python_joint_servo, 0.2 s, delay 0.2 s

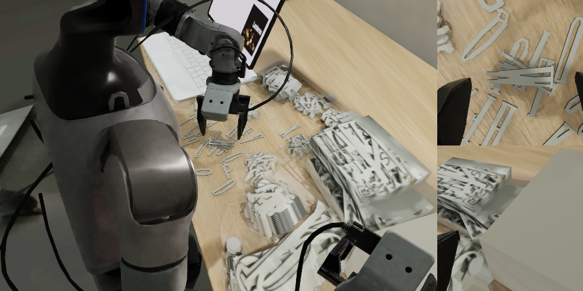R joints 8 -25 -55 -33 19 51 67, 231 -282 171, 88 37 -31, 37 -93 -6, 82. L joints -69 67 -80 -12 -8 3 -68, 218 113 39, -19 -24 -95, -76 65 -1, 63. Camera -63 -392 622, 33 60 -73, 88 -48 0
right.servo_j([0.143, -0.437, -0.962, -0.577, 0.335, 0.895, 1.172])
right.gripper.move(0.082)
left.servo_j([-1.199, 1.173, -1.398, -0.201, -0.139, 0.044, -1.186])
left.gripper.move(0.063)

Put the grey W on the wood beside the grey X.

left.servo_j([-1.159, 1.147, -1.408, -0.149, -0.115, 0.025, -1.147])
